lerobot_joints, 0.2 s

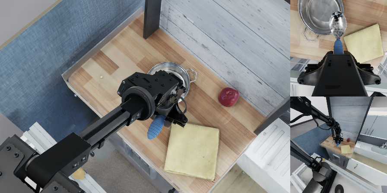R joints 2 1 33 9 55 -9, 258 13 79, -1 -2 -100, 13 -99 2, 21. Camera 73 -99 770, 27 22 -94, 64 -77 0
{"j1.pos": 2.3, "j2.pos": 1.4, "j3.pos": 33.3, "j4.pos": 8.7, "j5.pos": 55.3, "j6.pos": -8.5, "grip.pos": 41}

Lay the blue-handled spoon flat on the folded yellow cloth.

{"j1.pos": -4.3, "j2.pos": 1.2, "j3.pos": 34.7, "j4.pos": 9.0, "j5.pos": 54.1, "j6.pos": -12.5, "grip.pos": 0}
